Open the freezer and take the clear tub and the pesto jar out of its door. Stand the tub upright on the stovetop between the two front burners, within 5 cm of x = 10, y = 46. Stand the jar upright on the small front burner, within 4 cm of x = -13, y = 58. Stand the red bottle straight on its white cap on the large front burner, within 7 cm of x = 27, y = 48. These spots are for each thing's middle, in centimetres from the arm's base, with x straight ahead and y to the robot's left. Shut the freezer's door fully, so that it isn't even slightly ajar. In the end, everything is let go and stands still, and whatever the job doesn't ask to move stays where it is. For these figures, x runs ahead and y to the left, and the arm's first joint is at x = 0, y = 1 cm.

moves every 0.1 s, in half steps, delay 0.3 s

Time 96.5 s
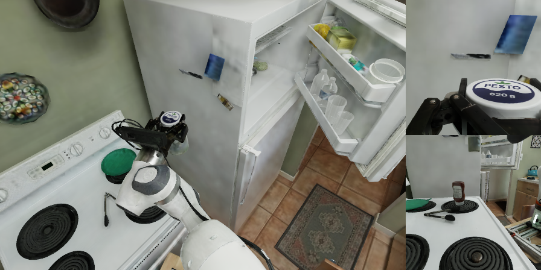C544 R469624405525482595596494474075e527617252

R292604415508440499490e468480567
R267630371504428501490e453482572
R254648324502418501490e436484571
R321616356502434504490e451490550
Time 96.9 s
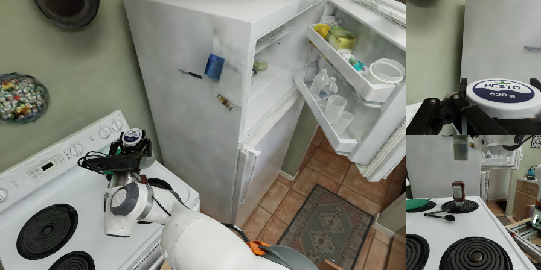C544 R430640397491478597599491507075e524612266

R317636314497426503490e438492550
R328648279492420504490e429498542
R383612327492438504490e450500526
R394624300487434503490e444502521
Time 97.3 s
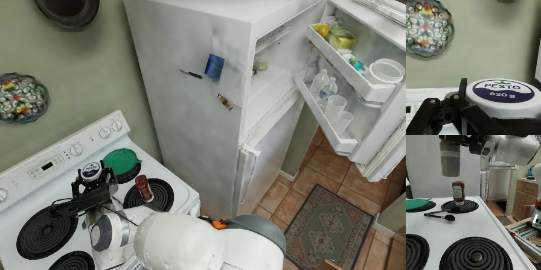C544 R393659374454478586589490545075e515610276

R416622292485434503490e443504515
R430624283482432500490e445506509
R455612304483442499490e452506504
R483580364486460498490e470504501
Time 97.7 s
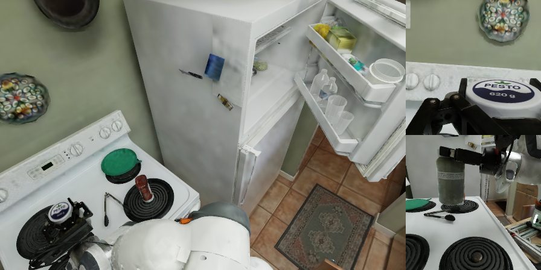C544 R371676347429481568570492571075e505610282

R507544433490478502490e491502498
R521516484495492503490
R528500510496498505490
R530496514
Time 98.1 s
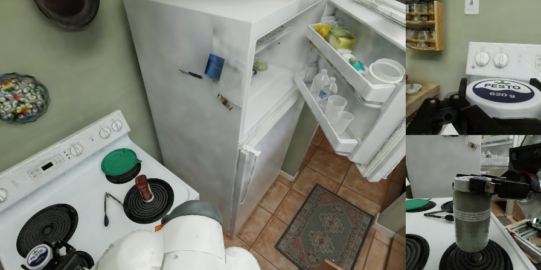C544 R358694313410487542542497591075e495611283

R530496514
R530498514
R529498512
R526496509
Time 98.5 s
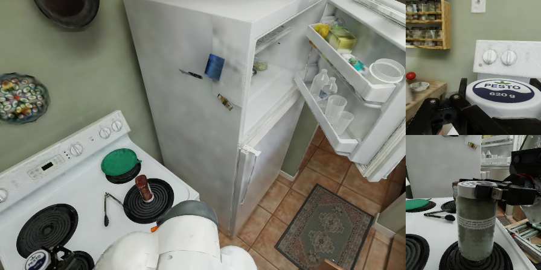C544 R357695311409487540541498591075e493612284

R520492501
R513490497
R504492495
R498496496
